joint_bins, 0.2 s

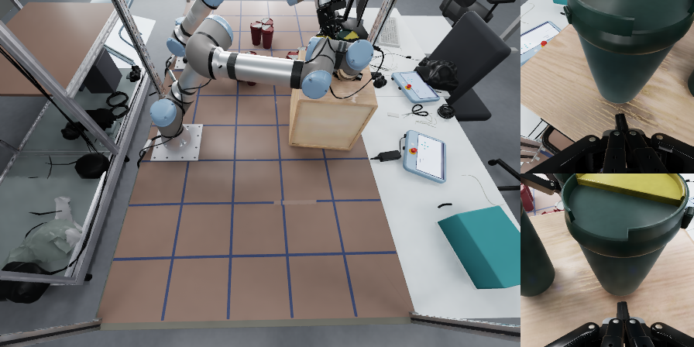R joints 72 -55 50 -85 -49 -88, 800 -315 369, 21 63 -75, 94 -33 -1, 0. L joints -104 -133 -46 -62 58 42, 791 -103 367, 29 -61 -74, -90 -43 0, 0. Camera 422 -1121 993, 2 48 -87, 100 -2 1

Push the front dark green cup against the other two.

127 97 173 108 126 138 0 119 149 95 145 135 116 0
